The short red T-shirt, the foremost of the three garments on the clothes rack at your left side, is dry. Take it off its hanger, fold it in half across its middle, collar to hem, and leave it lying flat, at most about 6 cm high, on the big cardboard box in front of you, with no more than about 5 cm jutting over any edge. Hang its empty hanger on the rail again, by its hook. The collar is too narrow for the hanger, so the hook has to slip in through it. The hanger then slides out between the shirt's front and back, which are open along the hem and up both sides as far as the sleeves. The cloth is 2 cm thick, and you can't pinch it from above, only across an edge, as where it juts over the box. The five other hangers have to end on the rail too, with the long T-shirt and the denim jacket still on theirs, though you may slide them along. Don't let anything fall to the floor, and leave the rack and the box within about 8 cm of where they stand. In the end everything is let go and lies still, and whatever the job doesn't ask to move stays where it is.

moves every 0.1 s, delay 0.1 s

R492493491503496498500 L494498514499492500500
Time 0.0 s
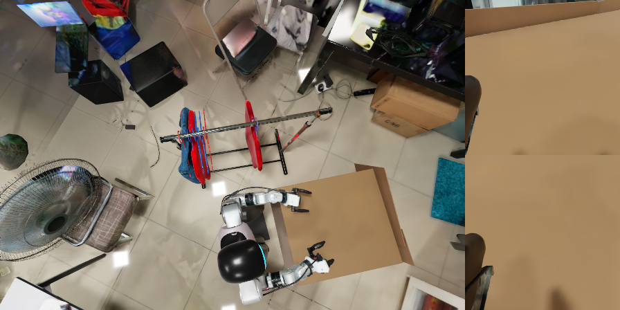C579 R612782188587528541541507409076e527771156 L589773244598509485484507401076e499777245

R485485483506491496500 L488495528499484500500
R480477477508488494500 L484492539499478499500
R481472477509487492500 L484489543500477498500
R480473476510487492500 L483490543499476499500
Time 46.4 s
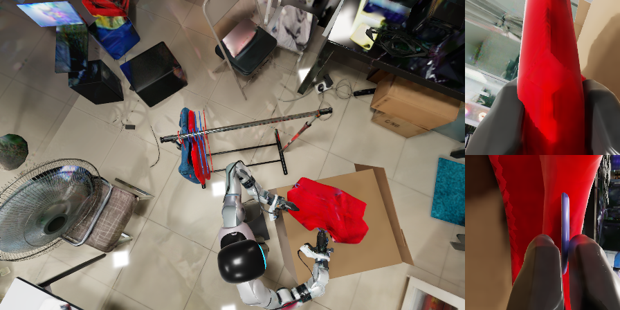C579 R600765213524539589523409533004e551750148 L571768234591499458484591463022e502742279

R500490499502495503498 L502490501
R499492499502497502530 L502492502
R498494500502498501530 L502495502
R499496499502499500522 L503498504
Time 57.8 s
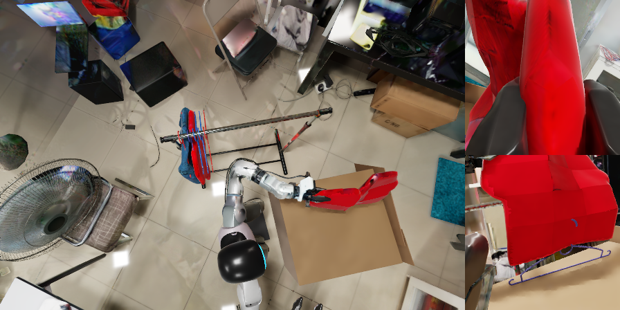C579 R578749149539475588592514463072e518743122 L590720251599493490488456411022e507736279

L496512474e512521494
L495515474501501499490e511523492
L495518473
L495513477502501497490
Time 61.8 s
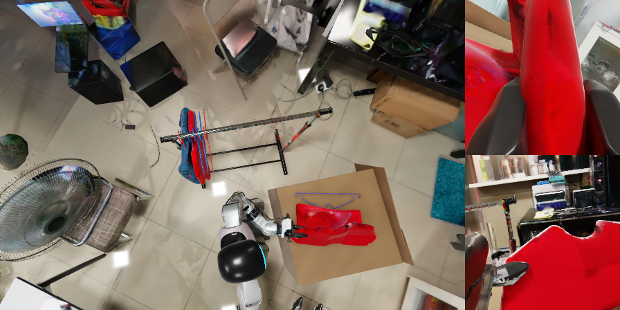C579 R578749149539475588592514463072e518743122 L584776209599489492488453413022e508775244

L496499492
L498499496
L499499498
hold
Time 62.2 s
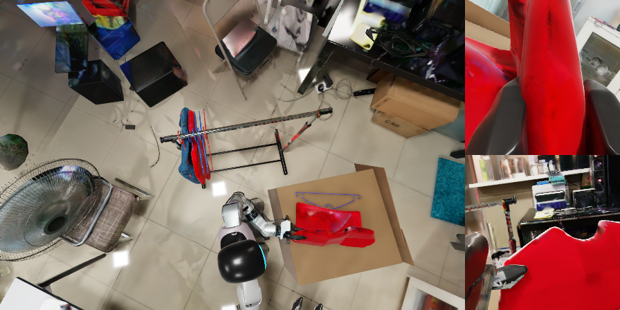C579 R578749149539475588592514463072e518743122 L583776207599489490486453413022e507776244

hold
hold
L501503505493500501490
L502506511485500503490
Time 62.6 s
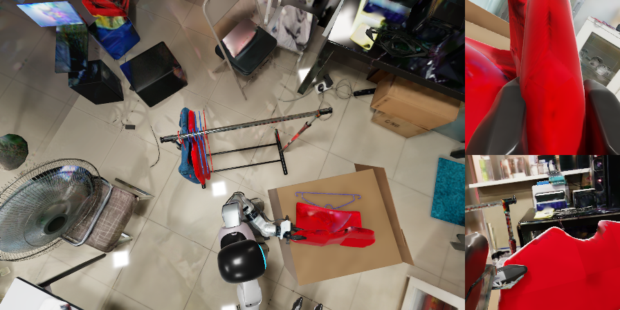C579 R578749149539475588592514463072e518743122 L583776207599489489485452413022e507776244

L504510518479499504490
L505511521477498505490
L504513521478497505490
L504513521478497506490
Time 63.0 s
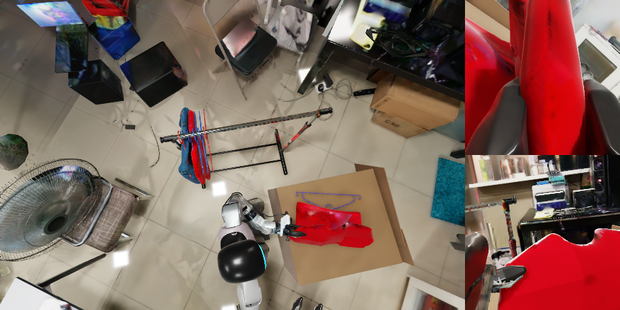C579 R578749149539475588592514463072e518743122 L583779211599491491487433427022e505776244

L503516521478497506490
L503518521478497506490
L502519521478497507490
L502521520479497508490
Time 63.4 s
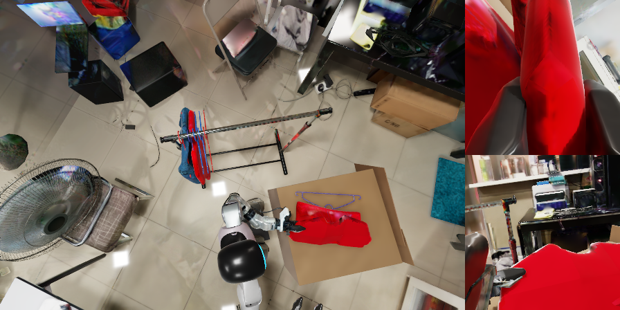C579 R578749149539475588592514463072e518743122 L584784216600495495493416446022e503777243

L502516514486498506490
L501515511488499505490
L501515510490499505490
L501517510490499506490
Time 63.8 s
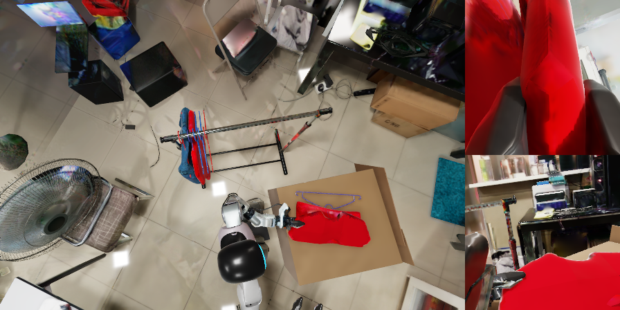C579 R578749149539475588592514463072e518743122 L584788221600500497499407462022e502777243

L500513508493499505490
L500512507494499504490
L500512506495499504490
L500512507495499504490
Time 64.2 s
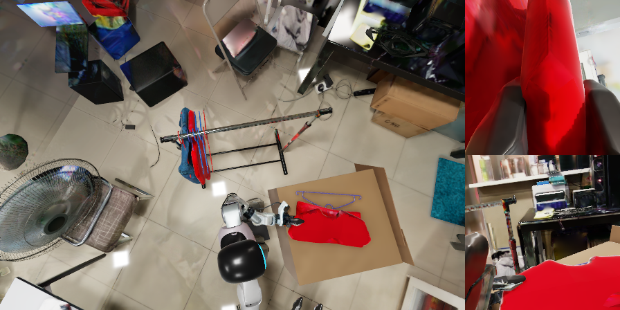C579 R578749149539475588592514463072e518743122 L585791223600503498502404471022e501777243

L500513506494499504490
L500512506494500504490
L500512506495499504490
L500508505497500503490e496501496
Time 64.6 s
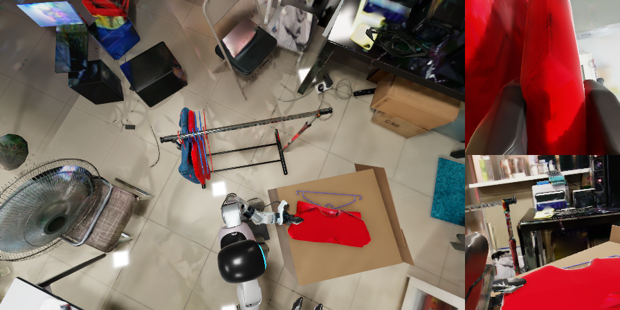C579 R578749149539475588592514463072e518743122 L585794224600506498505403477022e501777243

L500506504e496501496
L500504503
L500504503
L499504503
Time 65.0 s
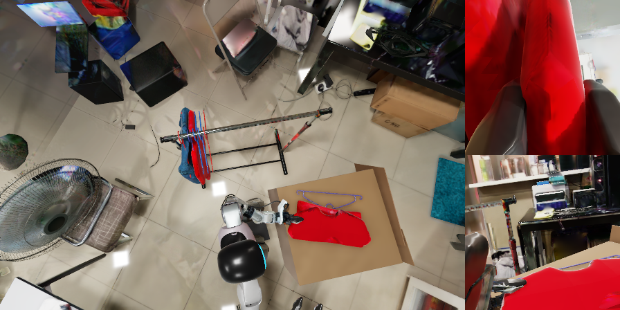C579 R578749149539475588592514463072e518743122 L585794224600507498506402480022e500777242

L499504502
L499504502
L499503502
L499503502
L499503501
L499502501
L500502501
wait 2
L500501500500499501514
L500501500500499501513
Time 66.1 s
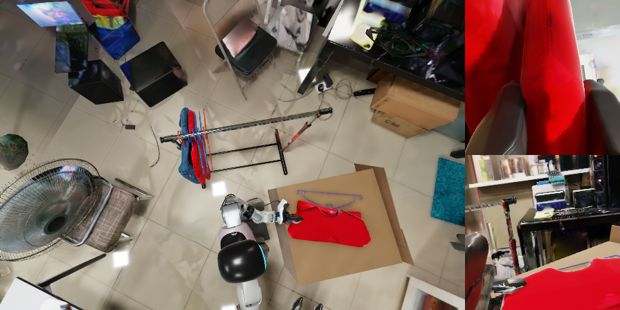C579 R578749149539475588592514463072e518743122 L585795225600507498507402479023e500777242

L500500500500500500510
hold
hold
hold
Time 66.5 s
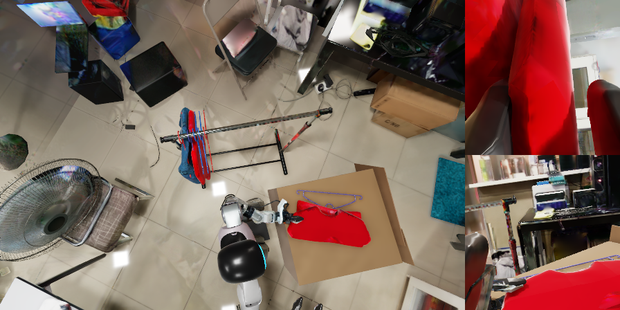C579 R578749149539475588592514463072e518743122 L585795225600508498508402479033e499777243

L486499499
L471499500
L464498500502501500500
L467493499503502498500
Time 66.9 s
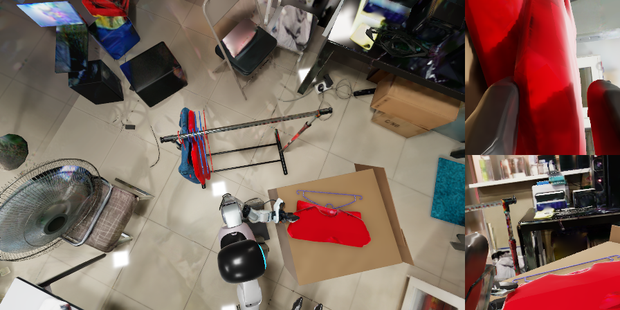C579 R578749149539475588592514463072e518743122 L578797226599511499510403479033e495777244

L480488501507503498500
L488489505511504501500
L498489508516506503506
L502490509518507504506
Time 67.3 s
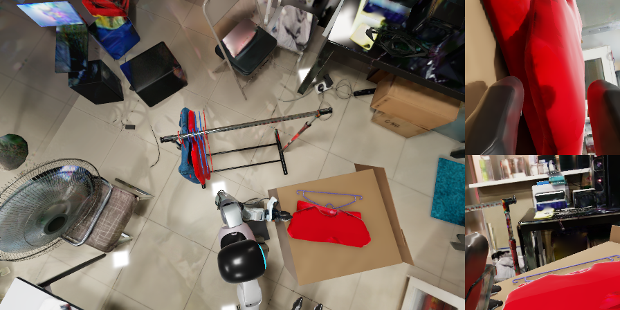C579 R578749149539475588592514463072e518743122 L571796228599514497512406469034e488774248

L505491509519507505507
L505491509520507505500
L505491510520507505505
L505491511520507505500
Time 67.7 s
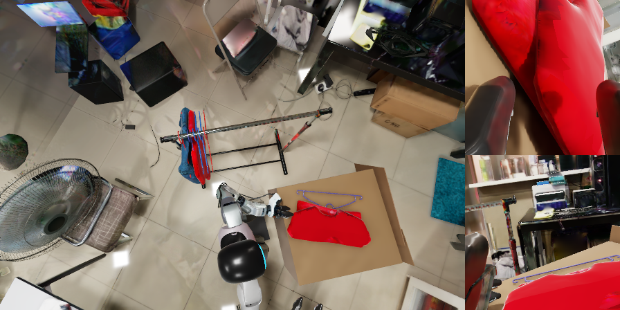C579 R578749149539475588592514463072e518743122 L572794233597523494516417447042e490771257

L506492512520507506500
L506492512520507506500
L507493513520508506506e508488515
L508494514519508505506e509488514
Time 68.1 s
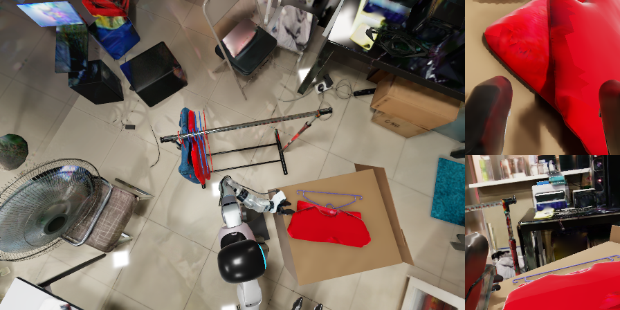C579 R578749149539475588592514463072e518743122 L573793237594534492518434427045e493766264

L511495516519509505505
L513496518520509506500
L514500517518509507500
L514504518518509508500
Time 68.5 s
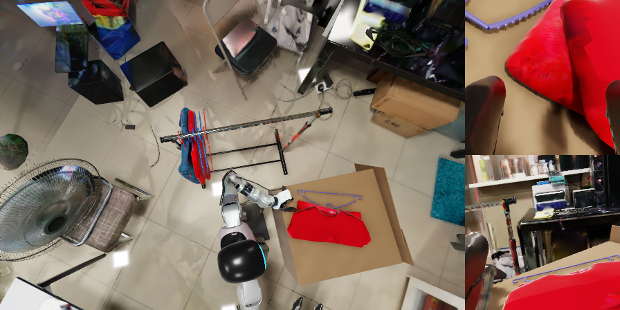C579 R578749149539475588592514463072e518743122 L577793242590543491513454412051e497761269

L514506519518509508500
L514507519518510509500
L514506519516509508505
L512505517514508507505
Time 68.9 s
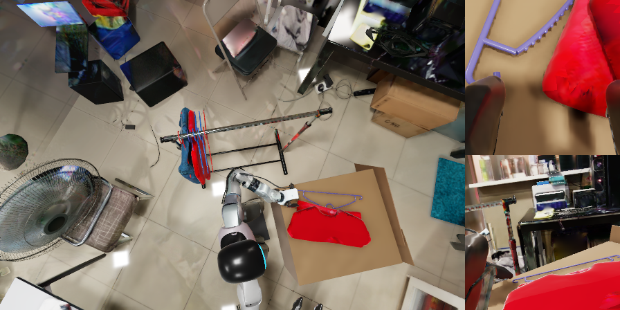C579 R578749149539475588592514463072e518743122 L581795248584554491505476403052e504756272

L510503515512506506500
L507500511508504503500
L507498510506503502500
L508497510506503501500
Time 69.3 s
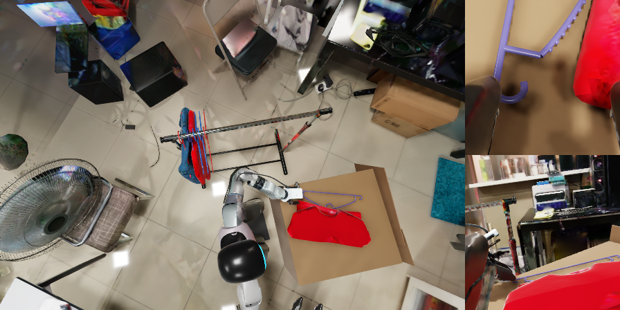C579 R578749149539475588592514463072e518743122 L583797251578561491498488401056e509754273

L510496511507503501500
L510496511507503501500
L510496510507503501500
L509496508505502500500
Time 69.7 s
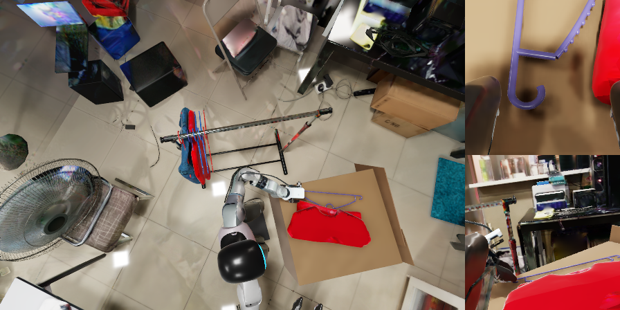C579 R578749149539475588592514463072e518743122 L585798253576565492494496400056e511752273

L507495506503501499500
L506493504
L507491503
L507491504
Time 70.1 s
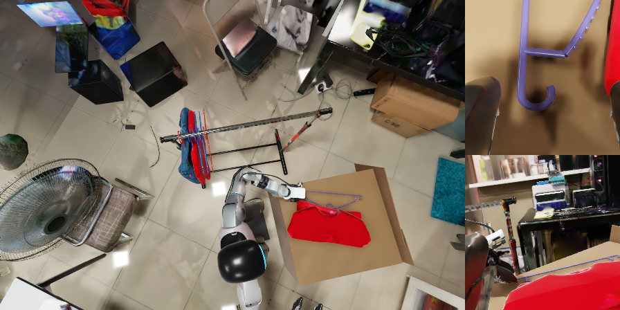C579 R578749149539475588592514463072e518743122 L585799254574567493492499400056e512752273

L507491504
L506493503
L504494503
L502496502
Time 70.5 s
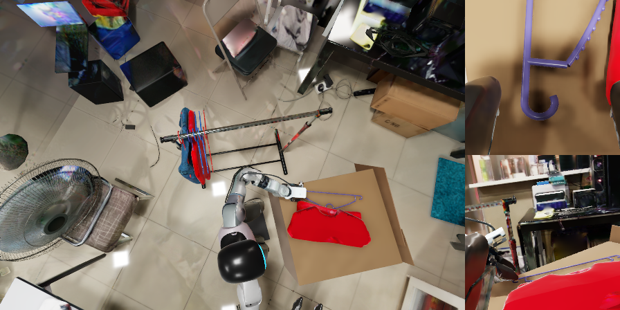C579 R578749149540475588592514463072e518743122 L586798255575565493492499400056e513752273

L501498500
hold
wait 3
L507507499
L513514498
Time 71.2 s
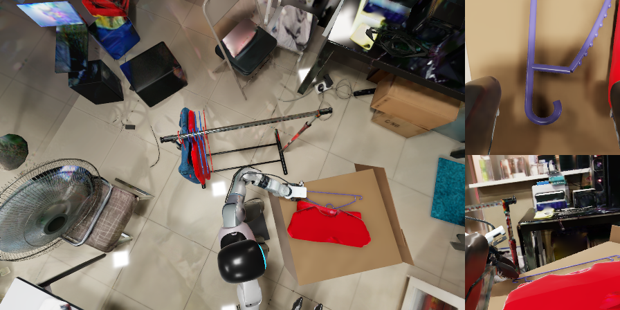C579 R578749149540475588592514463072e518743122 L587797255576565493492499400056e513752273

L511513501
L508515503501500501494
L508513502501501501494
L509513501
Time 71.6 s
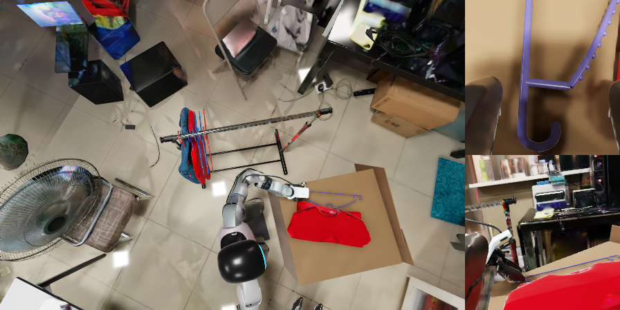C579 R578749149540475588592514463072e518743122 L591801254576565493492498400052e516754270

L506512503
L504511502
L503510501
L502507501
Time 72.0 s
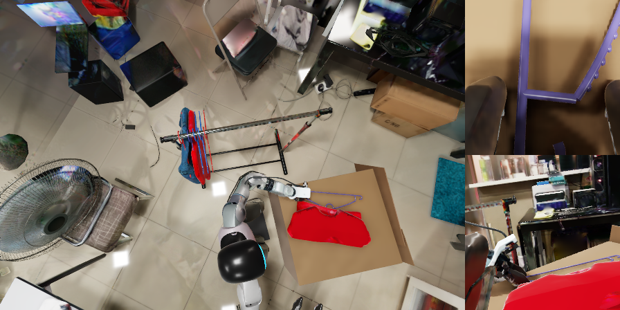C579 R578749149540475588592514463072e518743122 L593804254576565492491498400050e519755268

L502507501
L502508500
L503509499
L501507500
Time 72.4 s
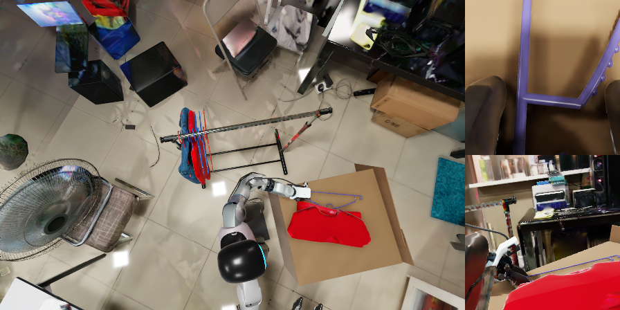C579 R578749149540475588592514463072e518743122 L595806254576564493492498400050e520756267

L498507500
L496507500
L496507500
L496507500
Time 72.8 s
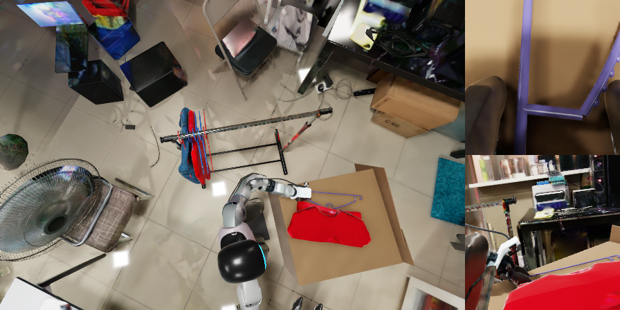C579 R578749149540475588592514463072e518743122 L596806254577563493492499400050e521757266

L496507500
L496506500501500502460
L496506500500500502460
L496506497499501502460
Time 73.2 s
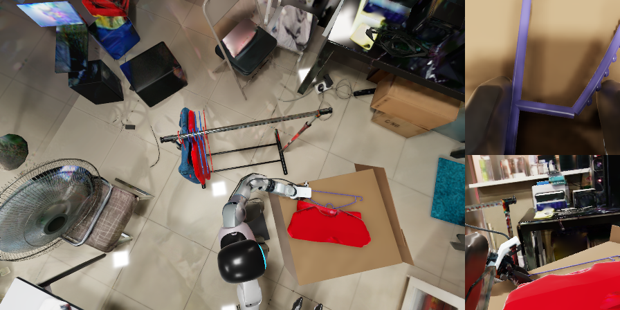C579 R578749149540475588592514463072e518743122 L596806255577563494492500400042e521757266

L496505497499501502460
L496505497500501502460
L496505497
L496505497
L496505497
L496505497
L496505497
L496505497
L496505497
L496505497
L496505497
L496505498
L496505497
L496505498
L496505497
L496504510499499502490
L497503523499497502490
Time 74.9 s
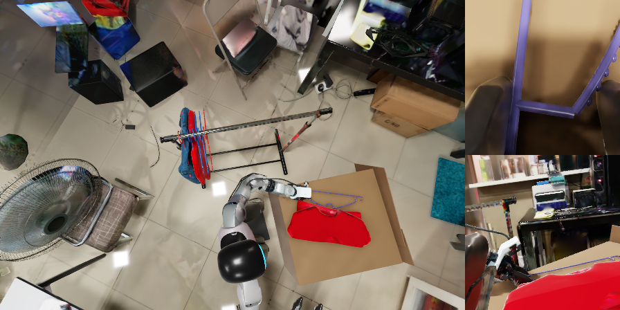C579 R578749149540475588592514463072e518743122 L596806255577563494492500400042e521756266

L496501534499493502490
L495500544501489502490
L490499551500484501490
L487498551499481501490
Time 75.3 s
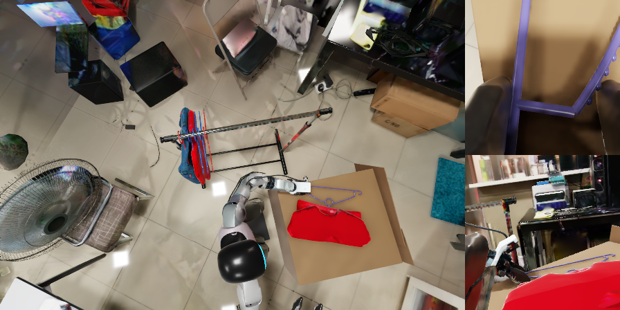C579 R578749149540475588592514463072e518743122 L595806263577564496496498400042e520755268

L483495545496478499490
L480493540495477499490
L475490525492479496490
L475486511489481493490
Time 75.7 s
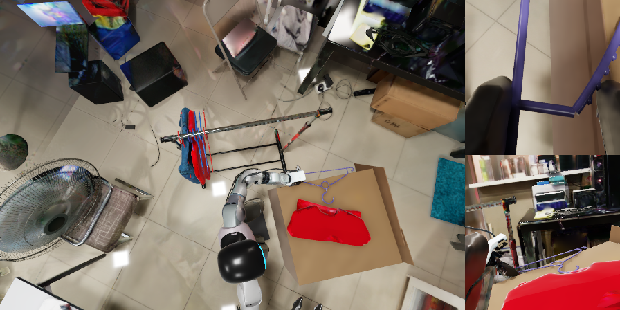C579 R578749149540475588592514463072e518743122 L587807277574566511520494402042e513755271

L478478499486483488490
L481473495485483486490
L481472495485482485490
L481472495486482486490e465502499
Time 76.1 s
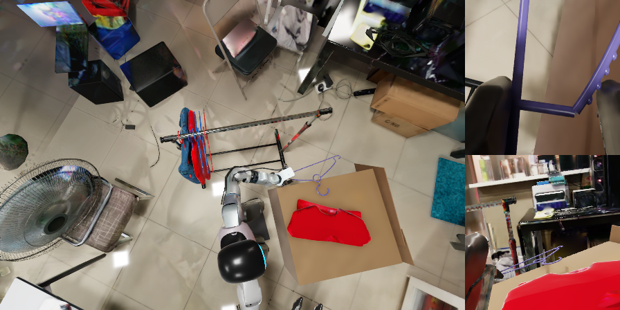C579 R578749149540475588592514463072e518743122 L575806277574565517539479410042e500756273

L481473497486483485490
L482472500487483484490
L485472502488483483490
L485475503488483483490
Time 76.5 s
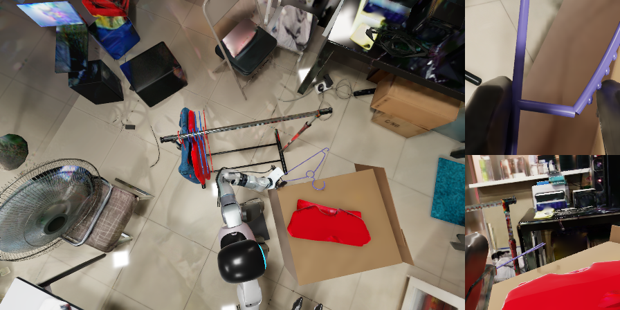C579 R578749149540475588592514463072e518743122 L565802274577560521552459425042e488756272

L485477504488484483490
L485479504488485483490
L486480505489485483490
L486481504489485483490e476508481
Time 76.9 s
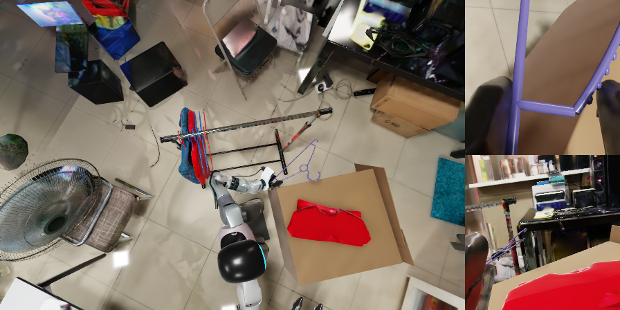C579 R578749149540475588592514463072e518743122 L558798274581551527557440443042e479757268

L485483505489485483490e477508479
L484482506490485483490
L487481509491485483490
L489483510490485483490
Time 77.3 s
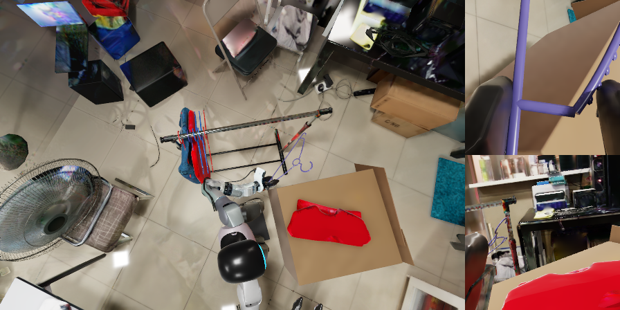C579 R578749149540475588592514463072e518743122 L552795274584542535553424463042e472760261

L493484514491485483490
L495485517492485483490
L500486521493484483490
L502487525494484484490e506517480
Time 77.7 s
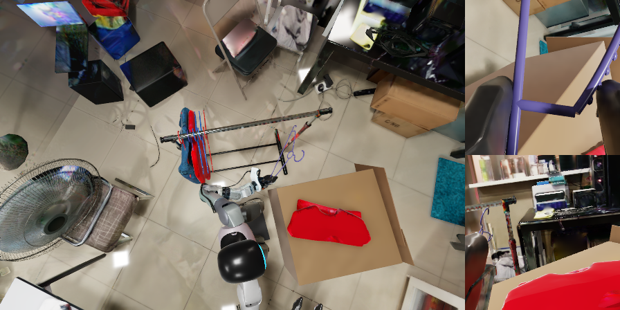C579 R578749149540475588592514463072e518743122 L551791277584530545541411481042e470763255

L504487527494484484490e510519479
L504487527494485485490
L505488526496486486490
L503490522496488488490
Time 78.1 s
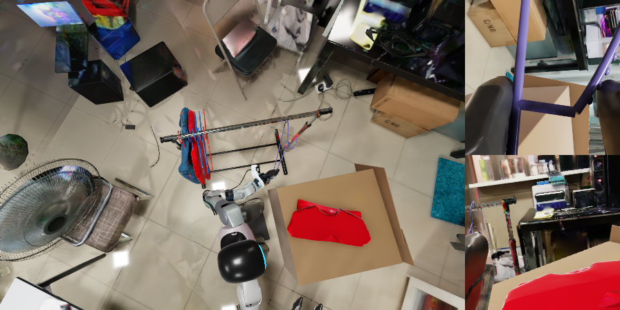C579 R578749149540475588592514463072e518743122 L554787285580518558525403495042e474769249

L501493519497489490490e514512484
L498495513498493494490e509509483
L499495511499494495490
L499492510501495496490
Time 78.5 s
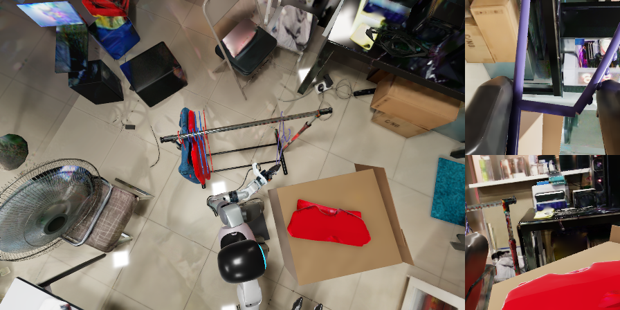C579 R578749149540475588592514463072e518743122 L555785290574513565514401504042e479773244

L500493510500495495490
L500494509500495495490
L500494510499494495490e512506487
L500495509498494495490e513507485
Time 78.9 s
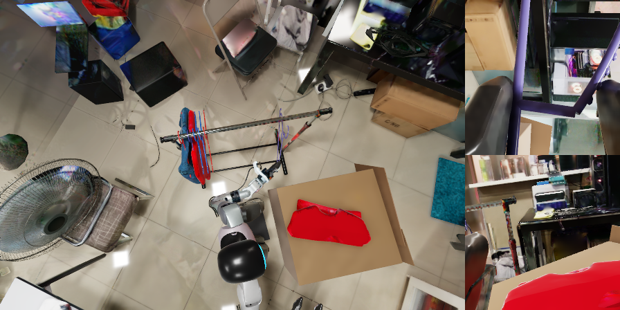C579 R578749149540475588592514463072e518743122 L557784293572509569508400505042e482775243

L498496506500496497490
L498495504
L498497501
L499496500
